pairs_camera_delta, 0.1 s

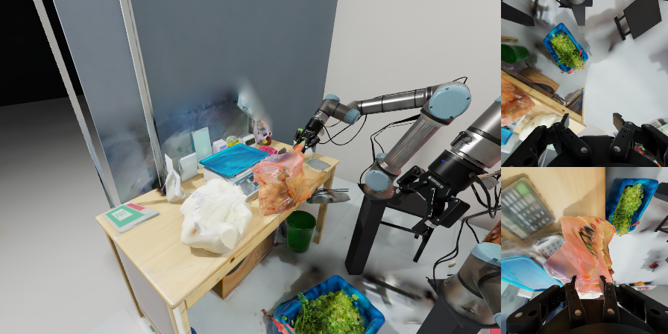R 245 -90 1187, -56 82 -5, 61 38 -69, 49. L 351 115 539, -46 78 44, 1 49 -87, 88. Camera 706, 0 -88 -48

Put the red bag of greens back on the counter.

R: position x=+7 y=-21 z=-5 rotation rx=+0.1 ry=-0.1 rz=+0.1 grip=-1 | L: grip=+1
